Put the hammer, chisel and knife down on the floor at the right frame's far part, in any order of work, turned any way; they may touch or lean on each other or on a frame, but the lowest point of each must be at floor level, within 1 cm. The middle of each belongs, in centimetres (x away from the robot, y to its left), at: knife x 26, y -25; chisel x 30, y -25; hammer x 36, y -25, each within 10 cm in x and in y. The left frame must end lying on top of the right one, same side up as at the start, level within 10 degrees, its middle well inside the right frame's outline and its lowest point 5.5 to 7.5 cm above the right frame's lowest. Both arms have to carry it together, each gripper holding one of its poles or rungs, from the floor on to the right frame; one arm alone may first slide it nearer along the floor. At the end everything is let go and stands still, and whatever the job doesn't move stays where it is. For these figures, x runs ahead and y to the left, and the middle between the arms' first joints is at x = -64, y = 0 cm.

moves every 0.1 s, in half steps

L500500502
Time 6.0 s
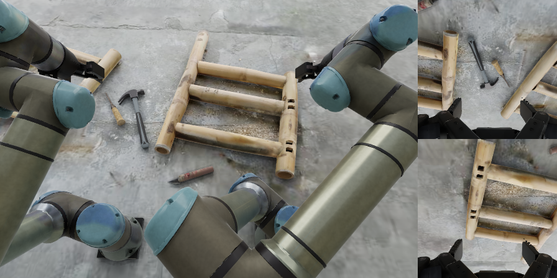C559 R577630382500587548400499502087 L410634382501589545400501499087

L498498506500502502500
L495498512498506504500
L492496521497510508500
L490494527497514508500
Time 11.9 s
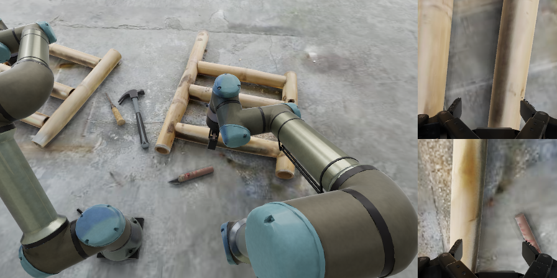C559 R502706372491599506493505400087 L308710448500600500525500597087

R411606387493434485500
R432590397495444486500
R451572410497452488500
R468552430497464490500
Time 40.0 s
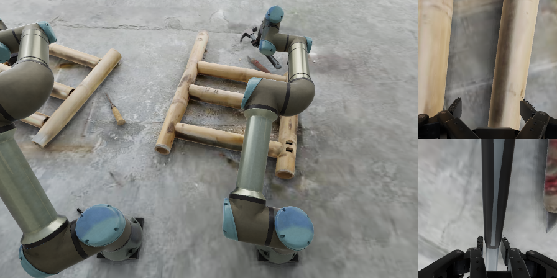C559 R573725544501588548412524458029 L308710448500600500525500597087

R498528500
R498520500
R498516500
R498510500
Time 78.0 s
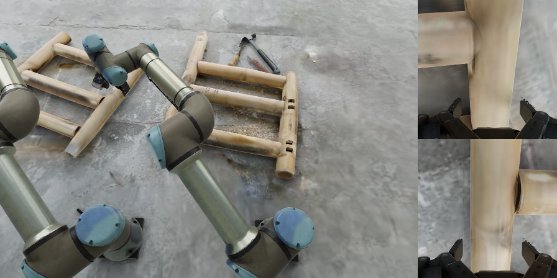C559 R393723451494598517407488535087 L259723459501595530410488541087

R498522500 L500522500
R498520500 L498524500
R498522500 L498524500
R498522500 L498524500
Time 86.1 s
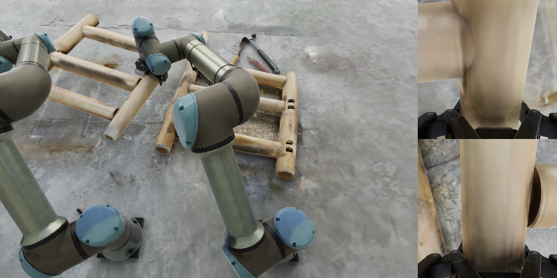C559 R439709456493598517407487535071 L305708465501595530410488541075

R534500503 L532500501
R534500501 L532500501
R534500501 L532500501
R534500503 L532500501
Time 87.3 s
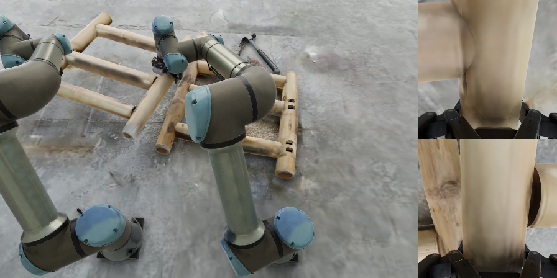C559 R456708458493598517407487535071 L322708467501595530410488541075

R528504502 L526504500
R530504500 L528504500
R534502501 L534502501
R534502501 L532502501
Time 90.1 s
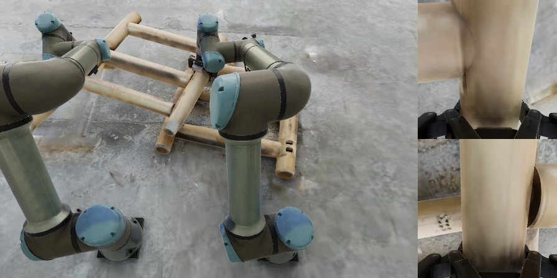C559 R495708462493598517407487535071 L361708471501595530410488541075

R526504500 L526504500
R528504502 L528504500
R532504501 L532504499
R532504501 L532502501
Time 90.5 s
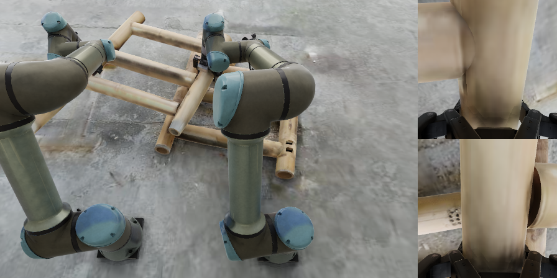C559 R500708463493598517407487535071 L366708472501595530410488541075

R534504501 L532504501
R534502501 L532502501
R528504500 L526504500
R526504500 L526504500
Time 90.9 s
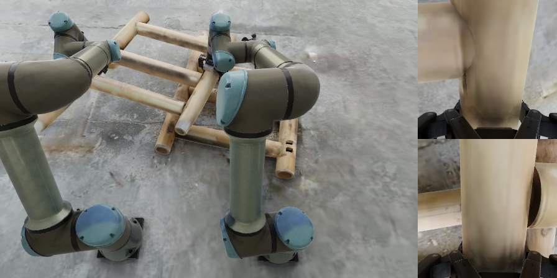C559 R506708464493598517407487535071 L372708472501595530410488541075

R528504502 L528504500
R534502501 L532502501
R532504501 L532502501
R532504499 L532504501
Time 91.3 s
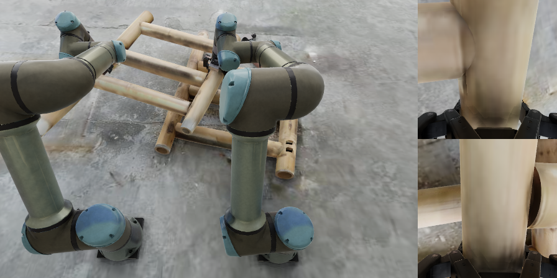C559 R512708464493598518407487535071 L378708473501595530410488541075

R532504501 L532504501
R528504500 L526504500
R528504500 L526504500
R528504500 L528504500
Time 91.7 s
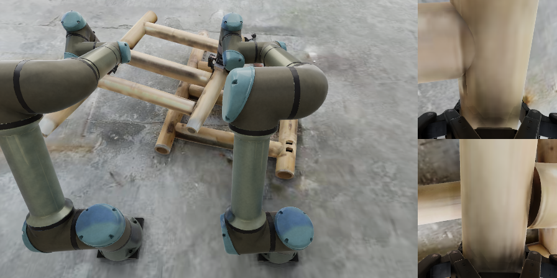C559 R517708465493598518407487535071 L383708473501595530410488541075

R534502501 L532504501
R532504501 L530504502
R532504499 L532504501
R532504501 L532504501
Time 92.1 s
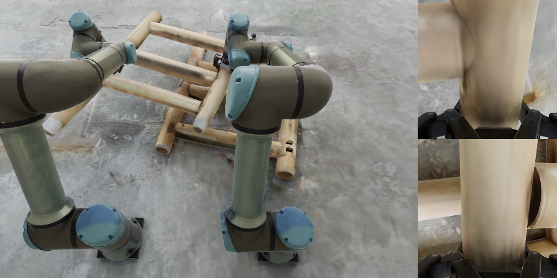C559 R523708465493598518407487535071 L389708474501595530410488541075

R526504500 L526504500
R526504500 L526504500
R528504500 L526504500
R532504501 L532502501
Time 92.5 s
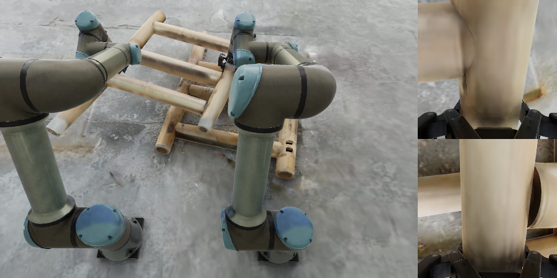C559 R528708466493598518407487535071 L394708475501595530410488541075

R532504499 L532504501
R532504499 L532504501
R532504499 L532504501
R526504500 L524502500
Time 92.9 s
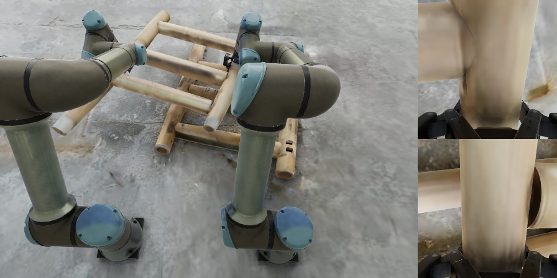C559 R534708467493598518407487535071 L400708475501595530410488541075

R526504500 L526504500
R528504500 L528504500
R532504499 L532504501
R532504499 L532504501
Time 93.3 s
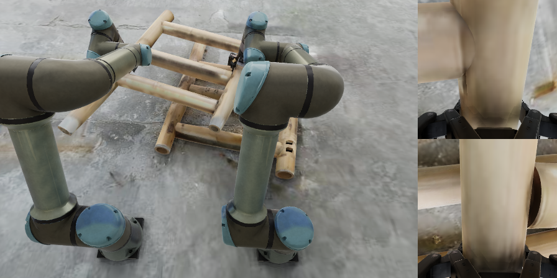C559 R540708467493598518407487535071 L405708476501595530410488541075

R532504499 L532504501
R532504499 L532504501
R526504500 L524504500
R526504500 L524504500
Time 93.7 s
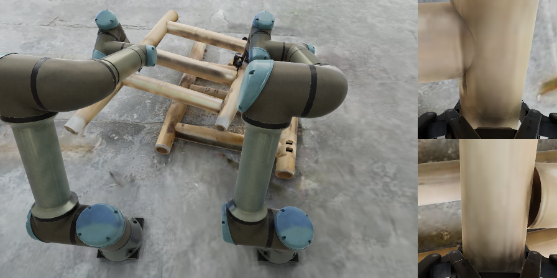C559 R545708468493598518407487535071 L411708477501595530410488541075

R528504500 L526504500
R532504501 L532504501
R532504501 L530504502
R532504501 L530504502
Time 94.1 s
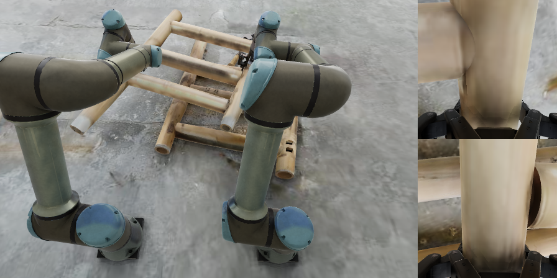C559 R551708468494598518407488535071 L417707477501595531410488541075

R532506501 L530504502
R526506502 L526504500
R526506502 L524506502
R528508502 L526506502
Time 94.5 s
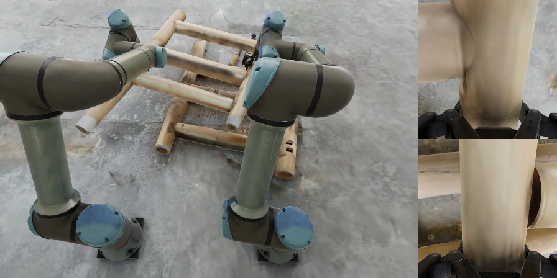C559 R556708469493598518407487535071 L422707478501595531410488541075

R532508501 L532506503
R532508501 L532506501
R532508501 L530506502
R532508501 L530506502
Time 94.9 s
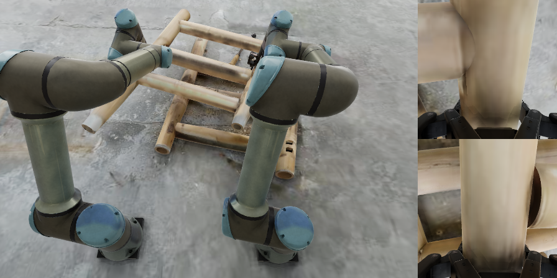C559 R562708470493598518407487535071 L428707478501595531410488541075

R526508500 L526508502
R528508500 L526508502
R528508502 L526508502
R532508501 L530508502
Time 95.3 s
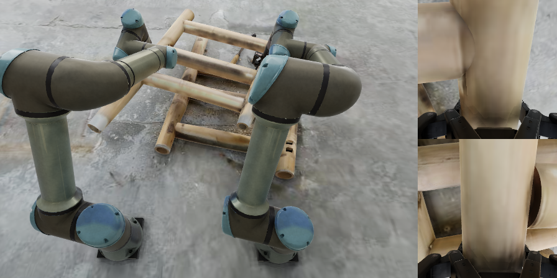C559 R567708470493598518407487535071 L433707479501595531410488541075

R532508501 L530506502
R532508501 L532508501
R532508501 L530506504
R526508500 L526508502
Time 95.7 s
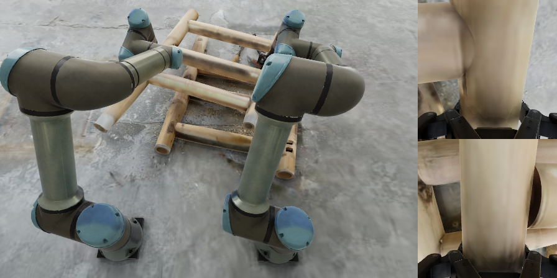C559 R573708471494598518407487535071 L439707479501595531410488541075

R526508500 L524506502
R528508502 L526508502
R532508501 L530506504
R532508501 L532508501
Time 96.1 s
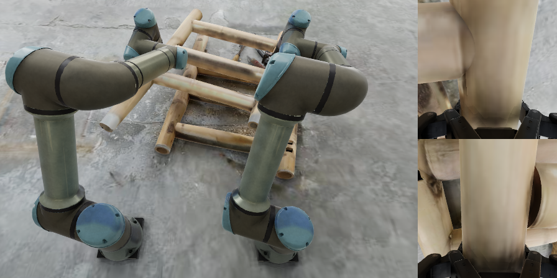C559 R578708471494598518407487535071 L444707480501595531410488541075

R532508501 L530506502
R532508501 L530508502
R526508500 L524508502
R526508500 L526508502
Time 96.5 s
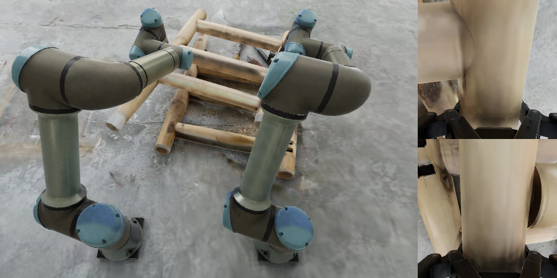C559 R584708472494598518407488535071 L450707481501595531410488541075

R526508502 L526506502
R532508501 L530506504
R532508501 L530508504
R532508501 L532508503
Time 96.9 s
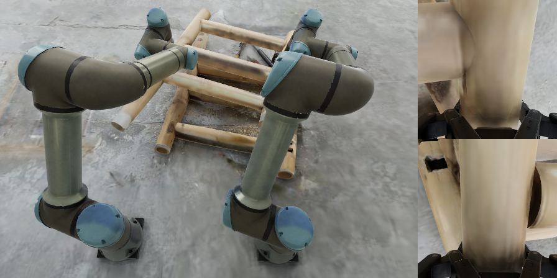C559 R590708472494598518407488535071 L455707481501595531410488541075

R530508502 L530508502
R526508500 L524506502
R524514500 L524512502
R524520500 L524518502
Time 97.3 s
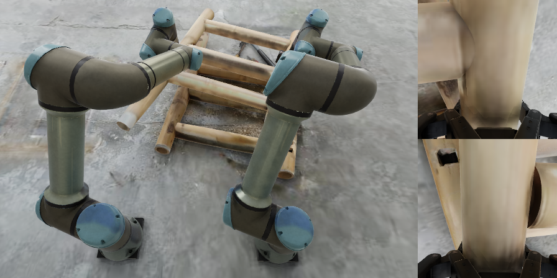C559 R595708473494598518407488535071 L461708482501595530410488541075

R528524502 L526524502
R528524502 L526522502
R526522502 L524520502
R516524501 L514518501
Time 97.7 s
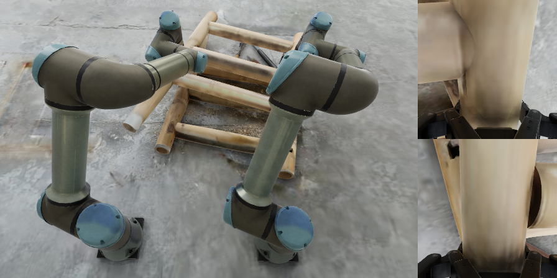C559 R600711473493598518407487535071 L465710482501595530410488541075

R506524500 L506516502
R500524498 L500516500
R498522496 L498516500
R498520496 L498516500
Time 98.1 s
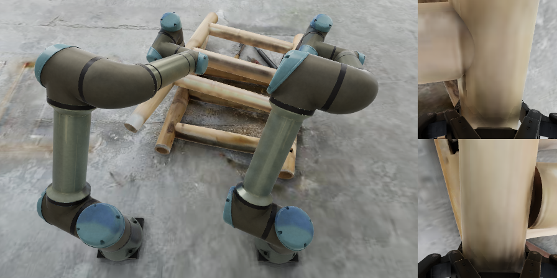C559 R600713474494598518407487535071 L466712482501595530410488541076

R498520496 L498516498
R498518494 L498514498
R498516494 L498512498
R498514496 L498512498
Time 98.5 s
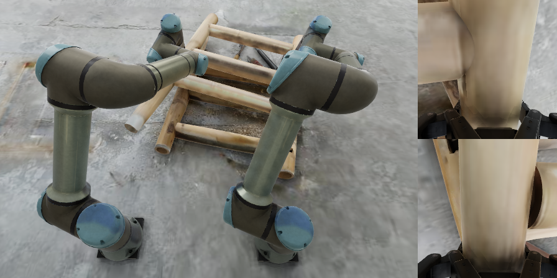C559 R600714474494598518407487535071 L466713482501595530410488541075

R498514496 L498512498
R498514496498500500516 L498512498498500500514
R498512496498500500516 L498510498498500500512
R498512496498500500516 L498508498498500500512
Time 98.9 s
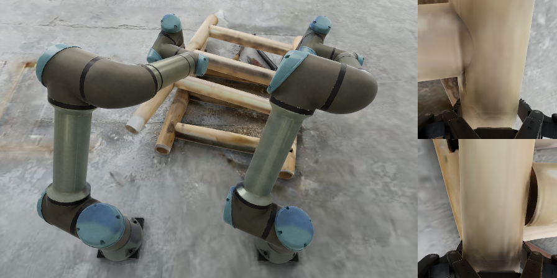C559 R600715474494598518407488536080 L466713482501595530410488541083

R498510496498500500513 L498508498498498500507
R498510496 L498508498
R498508496 L498508498
R498506498 L498506498
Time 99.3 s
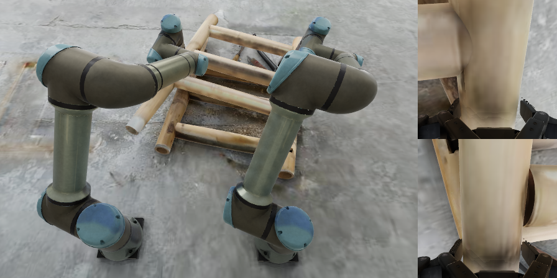C559 R600716473494598518407488536087 L466714482501595530410488541087

L498504498
hold
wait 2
R500488500 L502490500
R502476498 L502478498
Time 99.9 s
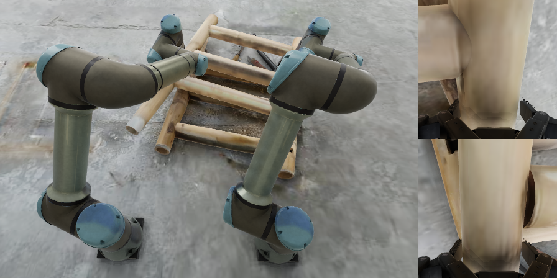C559 R600716473494598517407488536087 L465714482501596529410488541087

R504464498 L504466500
R506458500 L506458500
R506470502 L506468502
R506470502 L506468502
